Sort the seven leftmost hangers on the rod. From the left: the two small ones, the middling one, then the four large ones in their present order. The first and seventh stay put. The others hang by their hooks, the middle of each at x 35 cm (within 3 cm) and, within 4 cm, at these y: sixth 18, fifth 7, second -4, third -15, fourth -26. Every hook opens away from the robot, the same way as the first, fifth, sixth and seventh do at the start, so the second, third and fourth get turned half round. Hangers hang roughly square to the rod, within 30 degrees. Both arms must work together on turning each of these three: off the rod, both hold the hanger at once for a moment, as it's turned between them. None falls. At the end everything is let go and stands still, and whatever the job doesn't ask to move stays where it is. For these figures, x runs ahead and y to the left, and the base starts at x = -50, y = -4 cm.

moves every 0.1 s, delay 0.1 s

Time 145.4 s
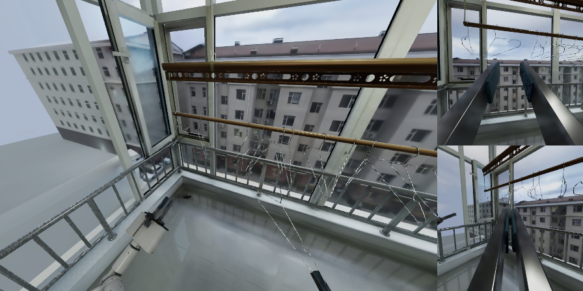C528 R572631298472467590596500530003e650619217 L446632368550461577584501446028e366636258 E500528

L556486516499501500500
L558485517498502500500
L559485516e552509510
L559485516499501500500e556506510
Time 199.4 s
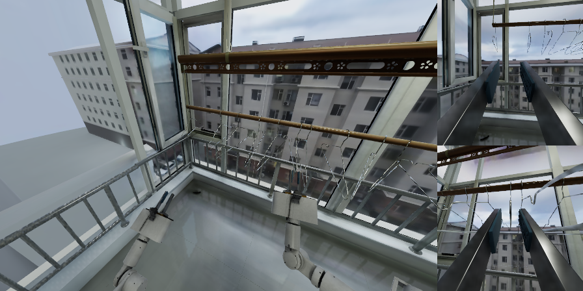C528 R591598374522434572595498469023e618639267 L445636377535459585593500462028e404647245 E500528

hold
hold
hold
R500499500500500500478
R500499500500500500478
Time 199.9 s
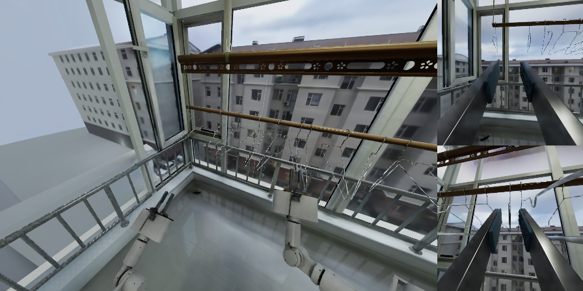C528 R591597374523434571595498468018e619639268 L445636377535459585593500462028e404647245 E500528

R500500500500500500488
hold
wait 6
R496497501500501500499
R492494502500502500499
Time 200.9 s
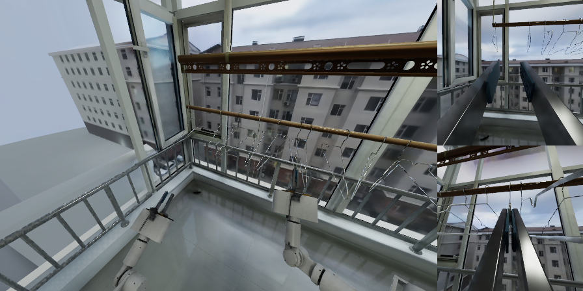C528 R591597374523434571595498468002e619639268 L445636377535459585593500462028e404647245 E500528

R490492500500503500499
R490492498
R493489495
R496486492
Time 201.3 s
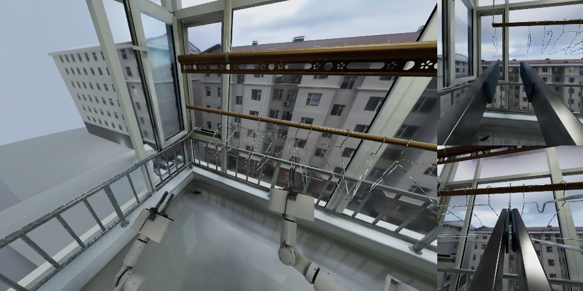C528 R588594374525434571594497465002e615639268 L445636377535459585593500462028e404647245 E500528

R495488487
R494491483
R492497476
R491502470
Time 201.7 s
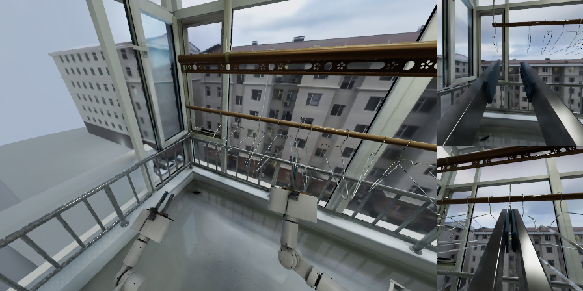C528 R585589368525434571594498465002e614641264 L445636377535459585593500462028e404647245 E500528

R489512467e492508472
R488521465e490508469
R487530460
R487535457
